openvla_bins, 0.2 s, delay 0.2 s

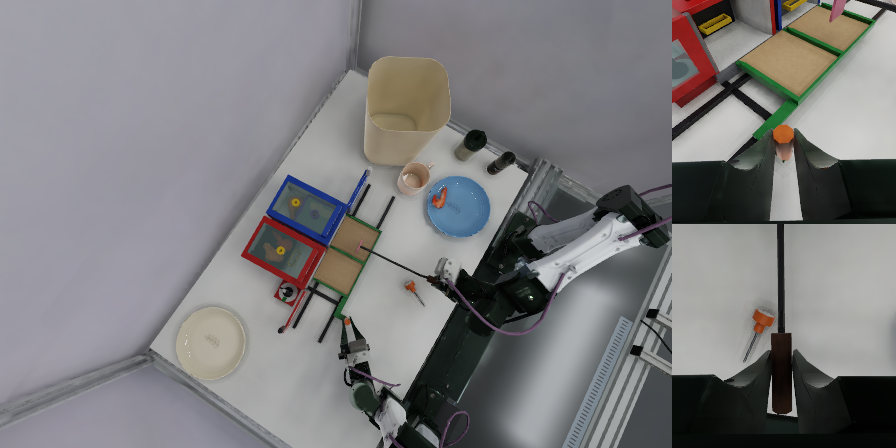R 277 160 862, -67 -16 72, 44 -87 22, 18. L 32 276 888, -23 -92 32, 97 -23 4, 16. Camera 986, 0 -18 -98

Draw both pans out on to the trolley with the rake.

127 128 129 128 128 128 0 128 128 128 128 128 128 27
